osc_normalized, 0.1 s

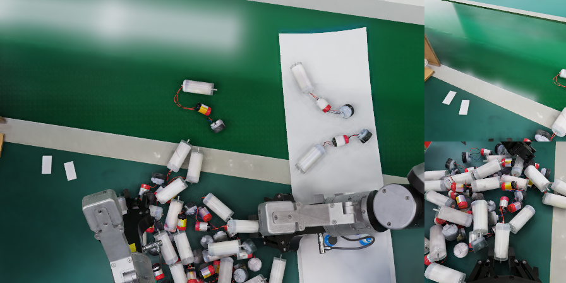R 304 -66 20, 7 71 -70, 99 -10 0, 20. L 383 146 25, 76 10 -64, 14 -99 1, 19. Camera 271 16 955, 19 -3 -98, -18 -98 0

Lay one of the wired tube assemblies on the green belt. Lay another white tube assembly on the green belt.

[0.000, 0.000, -0.002, -0.002, -0.002, -0.005, 1.00, 0.003, -0.001, 0.012, -0.004, -0.005, 0.000, 1.00]
